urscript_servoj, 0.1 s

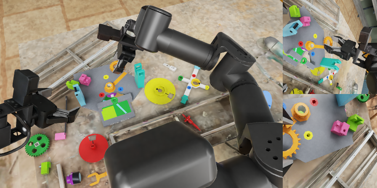R joints -77 -28 65 -89 -25 70 55, 557 -51 207, 15 44 -88, 95 -30 1, 63. L joints -34 64 -2 -137 98 72 4, 382 142 328, 47 -67 -57, -82 -58 0, 107. Camera 12 44 877, 48 -18 -86, -35 -94 0
servoj([-1.3524, -0.4810, 1.1266, -1.5487, -0.4402, 1.2255, 0.9586]) # right
rq_move(104) # right
servoj([-0.5978, 1.1087, -0.0400, -2.3929, 1.7130, 1.2600, 0.0737]) # left
rq_move(0) # left

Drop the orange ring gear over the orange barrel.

servoj([-1.3258, -0.4982, 1.1089, -1.6770, -0.4669, 1.2836, 0.9331]) # right
rq_move(202) # right
